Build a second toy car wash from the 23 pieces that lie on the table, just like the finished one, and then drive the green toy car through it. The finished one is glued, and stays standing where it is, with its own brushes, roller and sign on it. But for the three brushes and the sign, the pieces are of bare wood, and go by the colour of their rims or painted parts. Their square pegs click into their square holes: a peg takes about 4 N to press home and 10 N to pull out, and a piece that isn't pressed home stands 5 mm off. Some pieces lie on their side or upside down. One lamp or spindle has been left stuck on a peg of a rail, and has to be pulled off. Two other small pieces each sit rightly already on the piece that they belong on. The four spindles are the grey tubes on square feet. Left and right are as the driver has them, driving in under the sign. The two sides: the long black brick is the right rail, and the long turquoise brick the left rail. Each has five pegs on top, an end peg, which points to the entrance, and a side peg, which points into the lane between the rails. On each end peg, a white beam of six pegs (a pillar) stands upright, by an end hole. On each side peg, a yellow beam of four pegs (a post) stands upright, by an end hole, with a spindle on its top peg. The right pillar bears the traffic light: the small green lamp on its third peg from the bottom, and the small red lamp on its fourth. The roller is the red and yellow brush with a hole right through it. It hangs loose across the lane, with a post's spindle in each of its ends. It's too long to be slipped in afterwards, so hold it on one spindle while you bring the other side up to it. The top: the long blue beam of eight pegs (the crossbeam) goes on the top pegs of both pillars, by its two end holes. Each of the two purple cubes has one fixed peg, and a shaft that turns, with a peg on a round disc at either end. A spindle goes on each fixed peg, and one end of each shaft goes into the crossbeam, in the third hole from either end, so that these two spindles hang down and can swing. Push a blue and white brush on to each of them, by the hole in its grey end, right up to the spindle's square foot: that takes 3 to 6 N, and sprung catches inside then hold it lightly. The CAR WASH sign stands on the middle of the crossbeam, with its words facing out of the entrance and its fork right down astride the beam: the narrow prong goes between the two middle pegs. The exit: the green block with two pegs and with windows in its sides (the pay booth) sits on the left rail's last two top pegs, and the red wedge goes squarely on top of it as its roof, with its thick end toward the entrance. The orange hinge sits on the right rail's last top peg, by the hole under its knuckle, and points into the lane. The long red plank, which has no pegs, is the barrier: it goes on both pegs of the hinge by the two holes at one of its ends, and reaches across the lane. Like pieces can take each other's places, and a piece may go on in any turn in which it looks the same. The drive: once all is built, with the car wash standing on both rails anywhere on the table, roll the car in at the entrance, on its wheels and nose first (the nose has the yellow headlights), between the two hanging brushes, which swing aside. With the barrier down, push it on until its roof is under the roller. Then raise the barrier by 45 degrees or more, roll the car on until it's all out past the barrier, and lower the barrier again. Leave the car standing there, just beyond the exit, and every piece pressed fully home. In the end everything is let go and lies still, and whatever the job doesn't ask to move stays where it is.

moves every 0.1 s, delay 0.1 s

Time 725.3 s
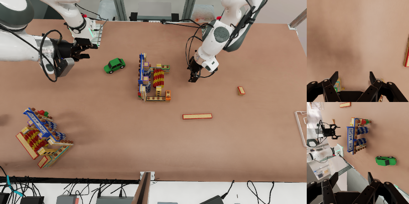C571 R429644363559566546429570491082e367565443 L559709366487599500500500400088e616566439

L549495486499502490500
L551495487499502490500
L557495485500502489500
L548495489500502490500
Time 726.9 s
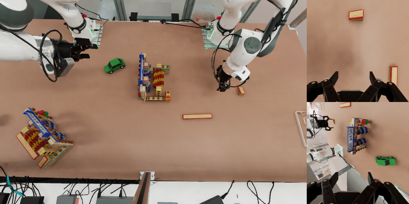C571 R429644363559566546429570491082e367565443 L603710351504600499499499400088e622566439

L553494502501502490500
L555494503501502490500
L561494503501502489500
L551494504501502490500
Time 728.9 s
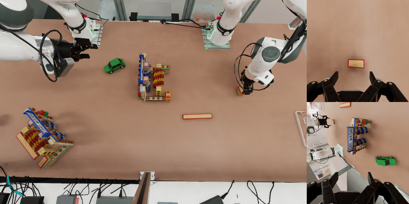C571 R429644363559566546429570491082e367565443 L647721352523597500496501400088e635569430

L511511498499499497500
L510511498
L509509498
L508506498
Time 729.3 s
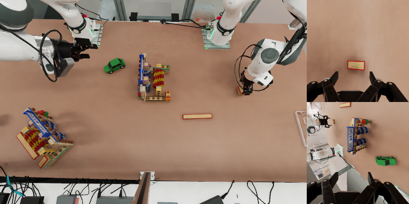C571 R429644363559566546429570491082e367565443 L648724352523597500497501400088e637570428

L508503498
L507501498499500497500
L507500498499500497500
L506500499
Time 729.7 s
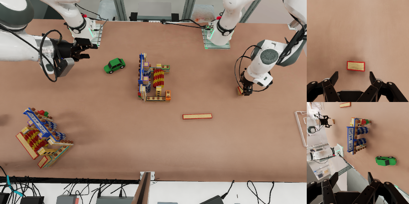C571 R429644363559566546429570491082e367565443 L649725352524597500497500400088e638571427

L505500499
L503501500
hold
hold
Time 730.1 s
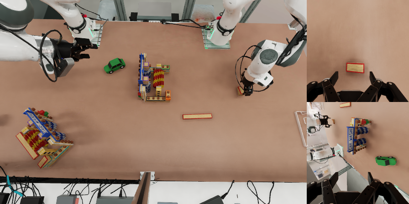C571 R429644363559566546429570491082e367565443 L650725352526597499497500400088e638571427

hold
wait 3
L502508500
L504515500500502500500
L503516500
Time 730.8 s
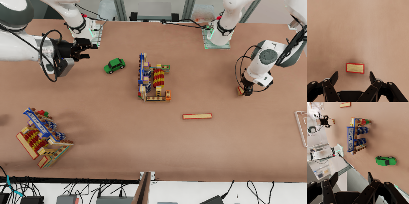C571 R429644363559566546429570491082e367565443 L650726352527596499496500400088e639572426

L501518499
L499517497
L499515496
L498511496
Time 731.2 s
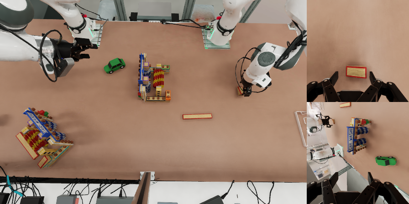C571 R429644363559566546429570491082e367565443 L652731353526596500495501400088e641574422

L498510496
L498509497
L498508497
L498508497
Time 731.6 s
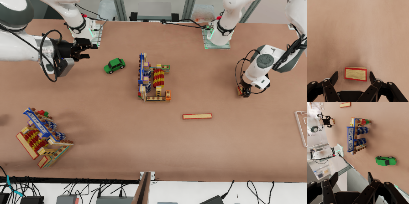C571 R429644363559566546429570491082e367565443 L653733352526596500495501400088e642576420

L498508497
L497506497
L497504497
L496502497
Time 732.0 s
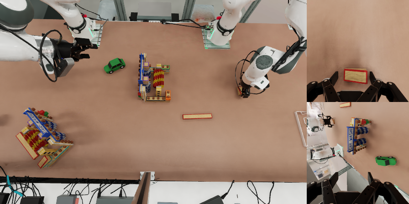C571 R429644363559566546429570491082e367565443 L653735352526596500496501400088e643577418

L496500497
L496500497
L496500498
L497500499
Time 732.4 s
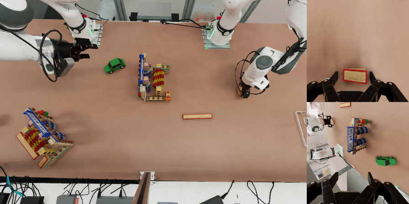C571 R429644363559566546429570491082e367565443 L653735352526597499495501400088e643577418

L498500500
hold
hold
hold
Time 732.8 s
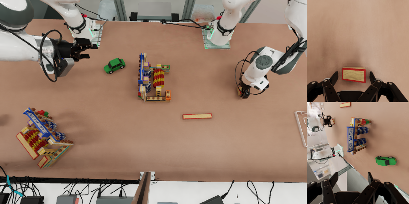C571 R429644363559566546429570491082e367565443 L652736351526597499495500400088e643577418

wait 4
L500500501500500500460
L500500501500500500460
L500500501500500500460
L500500501500500500460
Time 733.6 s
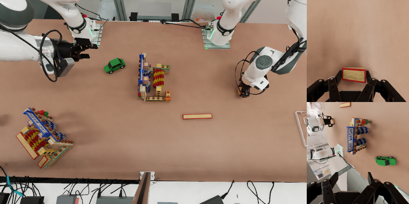C571 R429644363559566546429570491082e367565443 L652736351526597499495500400063e643577418

L500500501500500500460
L500500501500500500460
L500500501500500500460
hold
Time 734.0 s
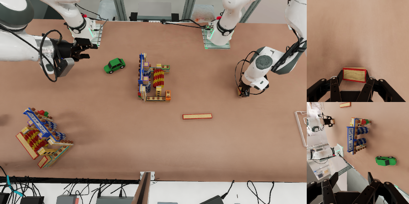C571 R429644363559566546429570491082e367565443 L652736351526597499495500400063e642576419

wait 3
L499482501500501500490
L498465502500503500490
L483447502501509501490
L471432504502516502490
L458428506503521501490
L451430508503523499490
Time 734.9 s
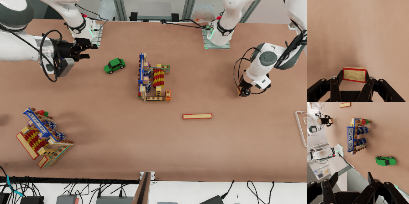C571 R429644363559566546429570491082e367565443 L644723348520598495484499401063e637571427

L451447511503521498490
L452463512503519499490
L453476512503516500490
L466486511503512501490
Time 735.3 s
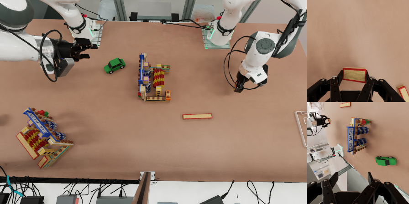C571 R429644363559566546429570491082e367565443 L628710349520598491464499407063e626566438

L466491510504512501490
L463493510504513501490
L456493510503514501490
L463493510503511500490
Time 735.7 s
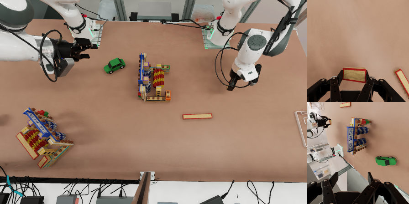C571 R429644363559566546429570491082e367565443 L617710350518598490453499412063e623565441

L462493511503512500490
L461493512502512500490
L457492513502514501490
L465492512502511501490
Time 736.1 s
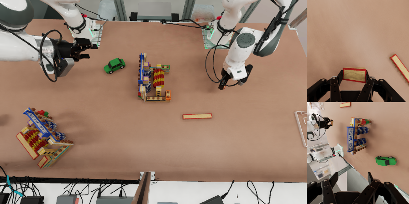C571 R429644363559566546429570491082e367565443 L605710351516598488443499418063e621565441

L463492513502512501490
L462492513502513500490
L457492514501515500490
L465491512501512500490
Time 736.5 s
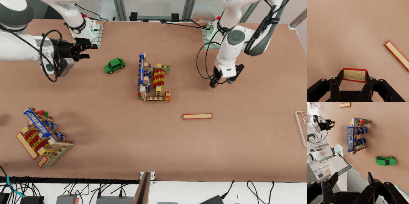C571 R429644363559566546429570491082e367565443 L594710354514598487434500425063e619565442

L463491513501512500490
L462491513501513500490
L457491514501514501490
L464491511501512501490
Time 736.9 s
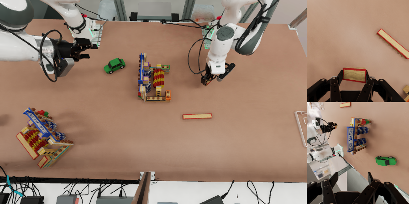C571 R429644363559566546429570491082e367565443 L583710358513598485425500433063e617565443

L462491512500512501490
L460491512500513501490
L455491514500515501490
L463491511500512500490
